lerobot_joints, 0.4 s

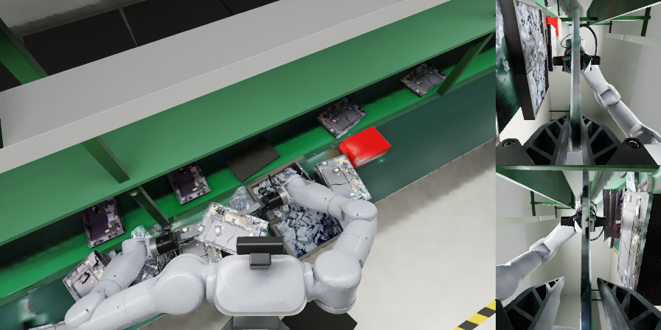R joints -32 -55 -9 -72 97 55 70, 282 39 208, -49 87 2, -2 1 -100, 29. L joints 143 -25 -98 -94 -88 44 -73, 201 227 205, 28 -96 -1, 1 0 100, 8. Camera -83 20 1292, 48 1 -88, 0 -100 -1
{"right_j1.pos": -32.1, "right_j2.pos": -54.5, "right_j3.pos": -8.7, "right_j4.pos": -71.5, "right_j5.pos": 97.2, "right_j6.pos": 54.8, "right_j7.pos": 69.6, "right_grip.pos": 37, "left_j1.pos": 143.0, "left_j2.pos": -25.1, "left_j3.pos": -98.0, "left_j4.pos": -94.4, "left_j5.pos": -88.3, "left_j6.pos": 43.6, "left_j7.pos": -73.1, "left_grip.pos": 10}

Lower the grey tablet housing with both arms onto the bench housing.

{"right_j1.pos": -29.8, "right_j2.pos": -55.3, "right_j3.pos": -12.1, "right_j4.pos": -72.7, "right_j5.pos": 100.2, "right_j6.pos": 52.8, "right_j7.pos": 67.5, "right_grip.pos": 0, "left_j1.pos": 143.7, "left_j2.pos": -23.7, "left_j3.pos": -98.0, "left_j4.pos": -94.7, "left_j5.pos": -89.2, "left_j6.pos": 42.9, "left_j7.pos": -73.3, "left_grip.pos": 0}
